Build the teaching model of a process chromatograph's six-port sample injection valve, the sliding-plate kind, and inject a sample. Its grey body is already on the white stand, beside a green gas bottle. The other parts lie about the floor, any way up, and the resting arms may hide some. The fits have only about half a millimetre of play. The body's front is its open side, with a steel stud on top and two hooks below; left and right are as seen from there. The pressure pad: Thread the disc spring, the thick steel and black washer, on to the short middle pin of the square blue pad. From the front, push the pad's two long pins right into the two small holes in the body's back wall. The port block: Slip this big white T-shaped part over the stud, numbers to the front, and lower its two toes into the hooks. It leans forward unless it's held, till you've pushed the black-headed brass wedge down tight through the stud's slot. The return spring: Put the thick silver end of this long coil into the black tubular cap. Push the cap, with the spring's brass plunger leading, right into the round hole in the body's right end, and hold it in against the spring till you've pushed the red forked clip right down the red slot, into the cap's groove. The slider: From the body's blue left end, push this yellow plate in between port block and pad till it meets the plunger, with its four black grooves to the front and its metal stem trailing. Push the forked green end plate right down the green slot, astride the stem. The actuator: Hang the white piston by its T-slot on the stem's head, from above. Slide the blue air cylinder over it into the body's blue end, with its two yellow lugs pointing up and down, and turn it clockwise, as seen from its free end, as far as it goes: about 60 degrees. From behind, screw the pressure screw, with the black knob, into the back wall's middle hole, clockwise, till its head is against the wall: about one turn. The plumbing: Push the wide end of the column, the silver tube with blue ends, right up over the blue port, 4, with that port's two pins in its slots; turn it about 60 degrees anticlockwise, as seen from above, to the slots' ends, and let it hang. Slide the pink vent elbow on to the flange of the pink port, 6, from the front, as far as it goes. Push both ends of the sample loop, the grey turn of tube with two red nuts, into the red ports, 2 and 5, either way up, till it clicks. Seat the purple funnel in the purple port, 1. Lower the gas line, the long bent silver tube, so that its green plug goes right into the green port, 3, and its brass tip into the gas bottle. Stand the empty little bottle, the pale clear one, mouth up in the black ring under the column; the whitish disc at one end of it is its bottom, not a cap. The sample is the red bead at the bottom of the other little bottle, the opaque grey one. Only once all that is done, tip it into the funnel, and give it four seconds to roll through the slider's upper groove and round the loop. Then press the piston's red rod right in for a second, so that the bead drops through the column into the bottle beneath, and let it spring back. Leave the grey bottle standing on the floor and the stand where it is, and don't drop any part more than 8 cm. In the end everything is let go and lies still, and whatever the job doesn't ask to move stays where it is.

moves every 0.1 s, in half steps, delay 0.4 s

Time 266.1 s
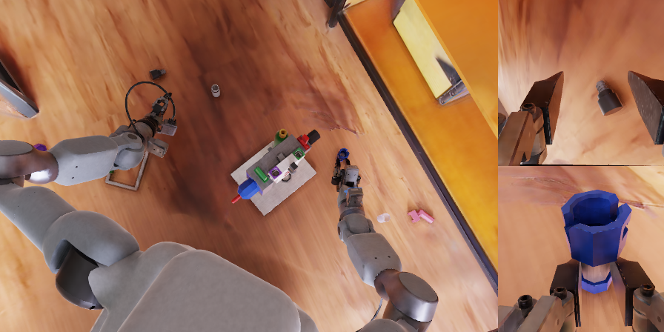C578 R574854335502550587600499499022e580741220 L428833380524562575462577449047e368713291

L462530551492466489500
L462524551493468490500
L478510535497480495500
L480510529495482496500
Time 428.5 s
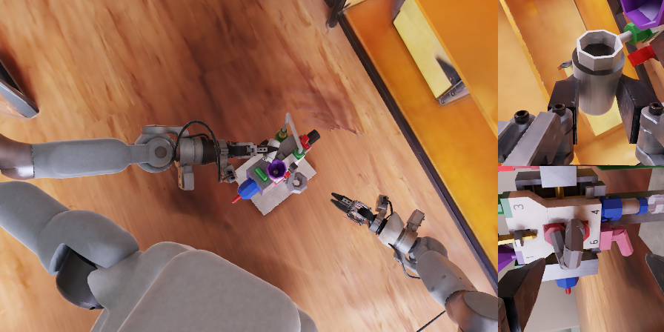C578 R554806293419518555514598490075e605713212 L512760318593535512463590523024e362695292

L467542518468482495490
L466548516466482496490
L467552515466482496490
L467556515468482495490
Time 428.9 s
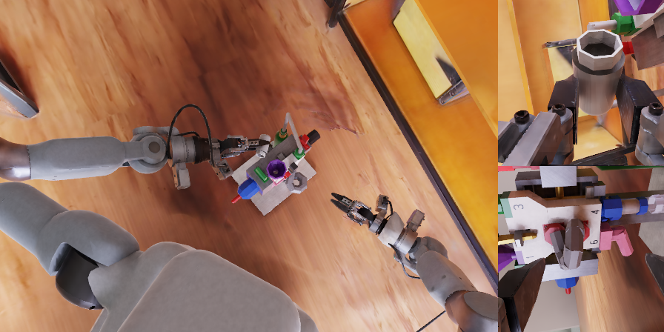C578 R554806293419517555514598490075e605713212 L507764322593533517467594496024e361693291

L467560515468482495490
L467566515466482496490
L467568515465482494490
L467570515468482495490
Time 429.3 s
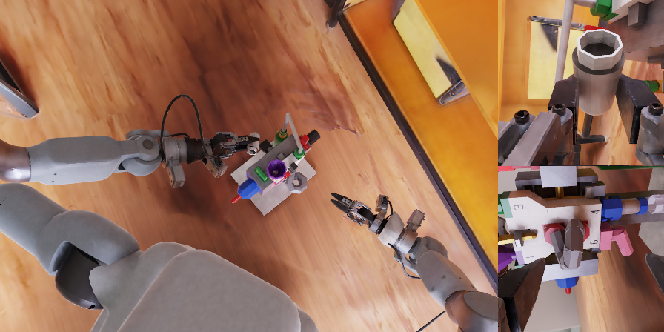C578 R554806293419517555514598490075e605713212 L501772326592533521474591468024e360694290

L466574514469482497490
L479550507480490497490e501528486
L479552503481492499490e502530483
L474560507473486496490
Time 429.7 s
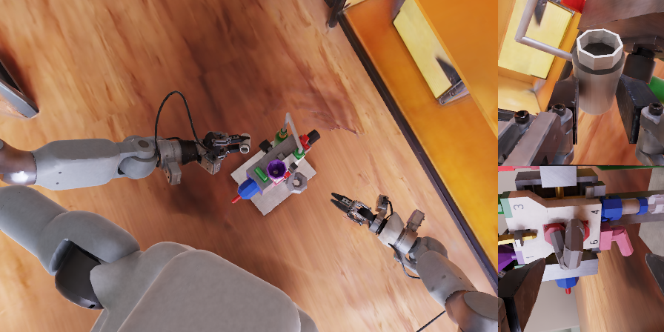C578 R554806293419517555514598490075e605713212 L495784329591534524485581444024e361698289

L476554506478488498490
L477556503481490499490
L476566502476488497490
L477560499478490498490
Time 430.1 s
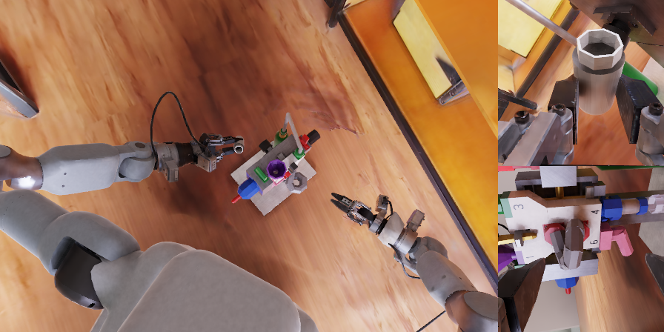C578 R554806293419517555514598490075e605713212 L490795331590536526493570429024e362704287

L476560497478488498490
L474568498474486498490
L476564493478490498490
L476562497478488498490
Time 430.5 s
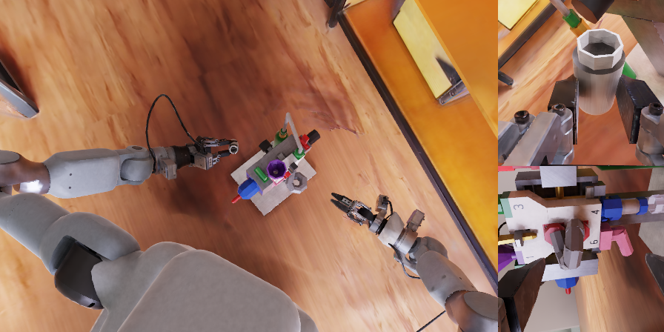C578 R554806293419517555514598490075e605713212 L486806332588538528501558418024e364710285

L475570496473484496490
L480556493480488497490
L478560494478488498490
L477568496470484496490
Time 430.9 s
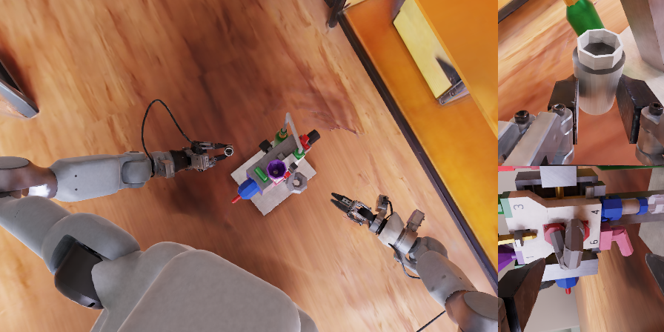C578 R554806293419517555514598490075e605713212 L482817332587540530511544411024e366716283

L484548495480490497490e512532475
L484544500482488496490e511532474
L480554502474482494490
L481566494472484495490
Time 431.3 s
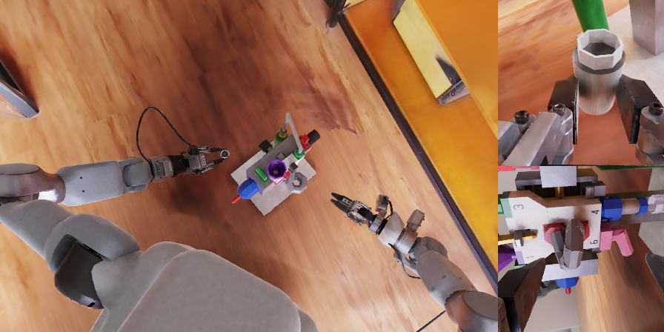C578 R554806293419517555514598490075e605713212 L479829331585543531522526406024e369722281

L483560498477486496490
L490542503485490497490
L495532503495496498490e518528479
L496530505e520528478
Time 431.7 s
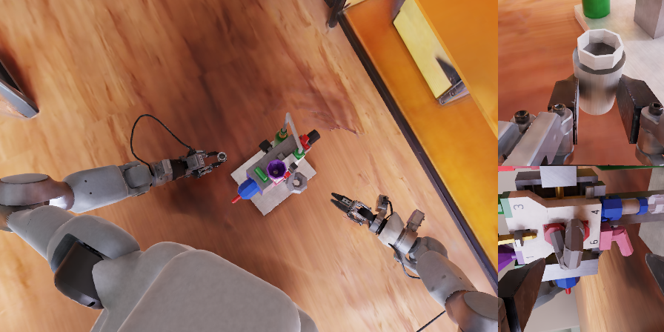C578 R554806293419517555514598490075e605713212 L476839330583545532532508406024e372729277

L494530501
L493524499
L497518499
L499516498
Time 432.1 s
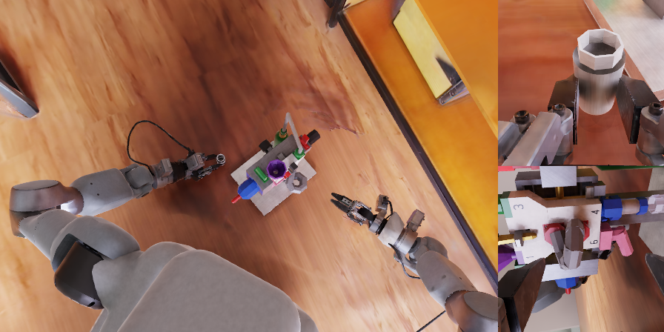C578 R554806293419517555514598490075e605713212 L475847331583546533537499407024e376735274

L501516497
L499514498e509514484
L501512497e508514482
L496512500
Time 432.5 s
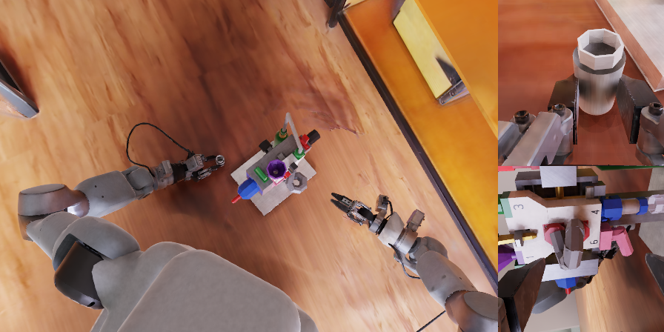C578 R554806293419517555514598490075e605713212 L474851331582546533538499407024e379738272

L495512496
L498508496
L498506496
L498506496
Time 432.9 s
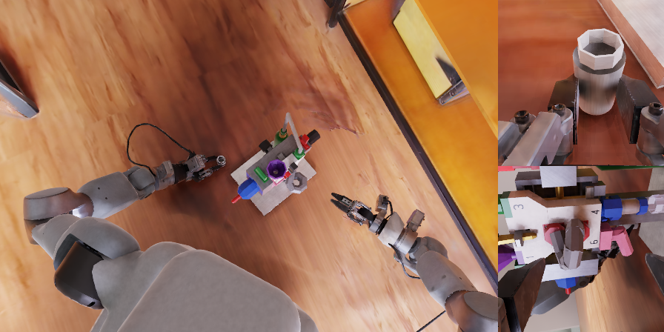C578 R554806293419517555514598490075e605713212 L475853331583546533538499407024e381741271

L498506496
L497506495
L497506495
L498504496
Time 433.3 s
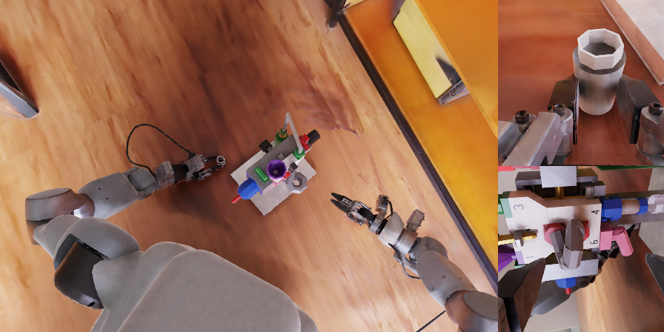C578 R554806293419517555514598490075e605713212 L474854331583545533538499407024e382741270

L498504496
L498504496
L498504496
L498504496
L498504496
L498504496
L498504496498500501522
L498504496498500501522
L499502498500500500519
L502496499502500499505
L504494500
L504494500
L503494501
L503494501
